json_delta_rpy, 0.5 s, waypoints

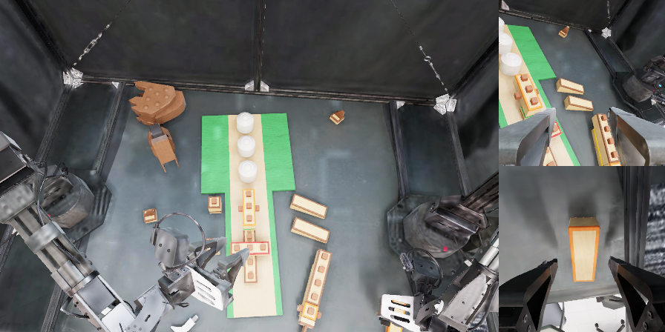R -216 -363 32, -1 0 -100, -19 -98 0, 61. L -125 16 240, 70 -59 -39, -40 -79 47, 50. Camera -260 -17 867, 44 2 -90, 8 -100 1

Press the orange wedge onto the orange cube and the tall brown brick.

{"right": {"position": {"x": 0.5, "y": -1.2, "z": -15.2}, "rotation": {"roll": 0.0, "pitch": 0.1, "yaw": 0.9}, "grip": 0.98}, "left": {"grip": 0.79}}
